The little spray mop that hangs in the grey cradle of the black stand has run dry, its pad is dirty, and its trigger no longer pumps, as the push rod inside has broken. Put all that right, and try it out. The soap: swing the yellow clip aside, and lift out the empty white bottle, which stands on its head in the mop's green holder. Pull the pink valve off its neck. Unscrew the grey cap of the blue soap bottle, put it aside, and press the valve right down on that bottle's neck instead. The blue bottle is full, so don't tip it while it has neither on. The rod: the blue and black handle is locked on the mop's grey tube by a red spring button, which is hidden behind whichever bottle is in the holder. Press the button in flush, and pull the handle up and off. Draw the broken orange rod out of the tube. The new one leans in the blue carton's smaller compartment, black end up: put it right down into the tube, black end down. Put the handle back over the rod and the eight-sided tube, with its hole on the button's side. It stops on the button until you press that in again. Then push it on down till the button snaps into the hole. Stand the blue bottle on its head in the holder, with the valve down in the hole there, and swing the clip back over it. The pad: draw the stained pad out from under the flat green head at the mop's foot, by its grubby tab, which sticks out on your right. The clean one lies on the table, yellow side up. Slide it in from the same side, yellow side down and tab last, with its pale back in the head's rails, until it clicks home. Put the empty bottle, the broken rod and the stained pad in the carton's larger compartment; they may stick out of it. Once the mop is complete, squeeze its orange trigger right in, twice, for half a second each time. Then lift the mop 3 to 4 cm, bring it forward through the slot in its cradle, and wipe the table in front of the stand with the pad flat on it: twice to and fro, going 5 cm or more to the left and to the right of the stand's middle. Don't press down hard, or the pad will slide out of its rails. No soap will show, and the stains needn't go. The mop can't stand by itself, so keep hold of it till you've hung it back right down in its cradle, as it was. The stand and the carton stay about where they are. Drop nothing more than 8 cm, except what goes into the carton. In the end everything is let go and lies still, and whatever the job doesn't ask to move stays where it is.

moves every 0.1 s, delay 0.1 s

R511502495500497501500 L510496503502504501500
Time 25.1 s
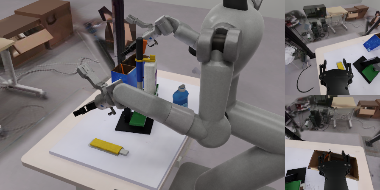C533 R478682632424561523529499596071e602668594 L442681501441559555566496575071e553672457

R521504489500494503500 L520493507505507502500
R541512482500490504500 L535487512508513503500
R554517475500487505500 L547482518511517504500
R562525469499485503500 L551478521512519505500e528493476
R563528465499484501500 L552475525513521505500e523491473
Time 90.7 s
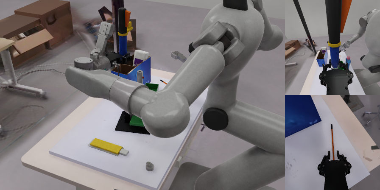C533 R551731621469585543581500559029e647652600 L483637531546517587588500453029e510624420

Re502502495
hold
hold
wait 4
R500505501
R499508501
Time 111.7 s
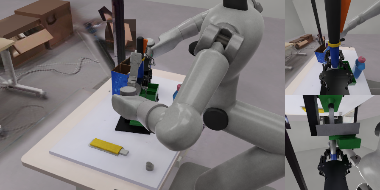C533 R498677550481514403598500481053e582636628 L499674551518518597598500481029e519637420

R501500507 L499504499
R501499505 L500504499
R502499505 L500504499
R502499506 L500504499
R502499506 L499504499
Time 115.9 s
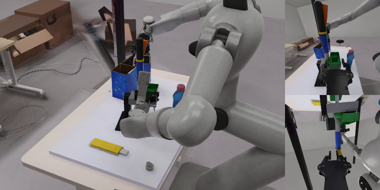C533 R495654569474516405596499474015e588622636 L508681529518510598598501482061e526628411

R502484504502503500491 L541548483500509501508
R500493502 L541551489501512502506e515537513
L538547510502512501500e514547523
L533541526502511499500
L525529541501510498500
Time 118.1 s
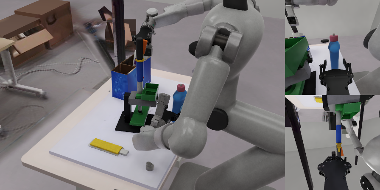C533 R495648570470518406595500470000e592616638 L539714547551507586586500449070e530659437

L507501513503503499500
L508500513502503498500
L504500507
L504500506501501499500
L504501506501501499500
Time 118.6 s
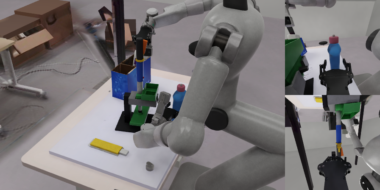C533 R495648570470518406595500470000e592616638 L542714552555503584584500445070e530662443

L505500507502502499500
L504500506
L503500506501501499500
L504500506501502499500
L503500506
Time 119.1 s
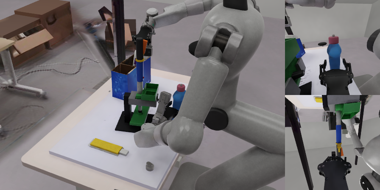C533 R495648570470518406595500470000e592616638 L544715555557501582582500443070e530664446

L501500504501501500460
L501500501501500500460
L500500500500500500460
L500499500500500500460
L500499501500500500460
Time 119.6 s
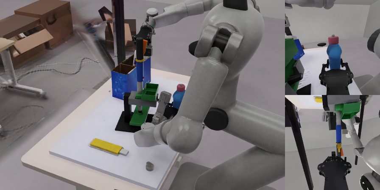C533 R495648570470518406595500470000e592616638 L544715556558500582582500442047e530664448

L500499501500500500460
hold
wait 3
L501487500
L501475500
L501464499
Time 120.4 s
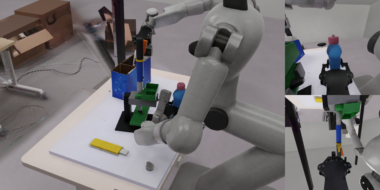C533 R495648570470518406595500470000e592616638 L545712556558500582582500442047e530663446

L501458499
L502455498
L502455498
L501451500499502506490e496485480
L501447502497505511490e491483483
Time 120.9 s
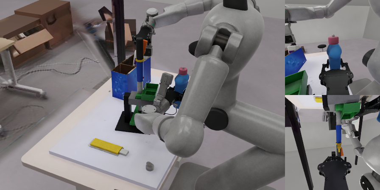C533 R495648570470518406595500470000e592616638 L545691556558502581581500442047e526656435

L498446505499509521490
L496451506500512528490
L492459506506513530490
L490467505511513529490
L488479504515512527490
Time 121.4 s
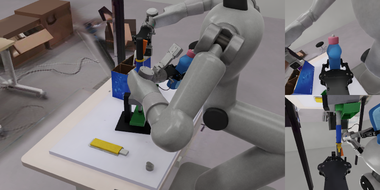C533 R495648570470518406595500470000e592616638 L544669558566527571563532429047e517649434

L488484503518512526490
L487493501520510524490
L486497501522508522490e505507503
L488501500523505521490e513511499
L490502500524504521490
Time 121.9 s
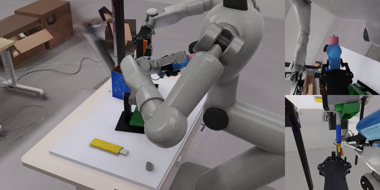C533 R495648570470518406595500470000e592616638 L538665558565531569524578442047e514649437

L493503498523503521490
L493503498523501521490
L496501496523500521490
L497500495523499520490
L498498495523497520490
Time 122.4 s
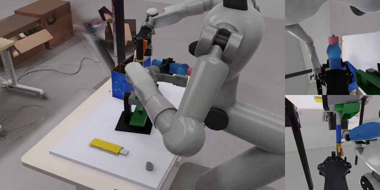C533 R495648570470518406595500470000e592616638 L534667557556525579484597480047e527656435

L498496495523496521490e542510493
L498495493524496525490
L498495490525495529490e511480465
L500494486526495533490e508474460
L505495483523497533490e508475465
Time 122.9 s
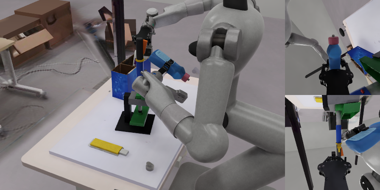C533 R495648570470518406595500470000e592616638 L530664556541511591448585513047e542659430

L503493485517496528490
L496490488515494526490
L493487487514493527490
L492486486512493528490
L491484485509494529490e498473478
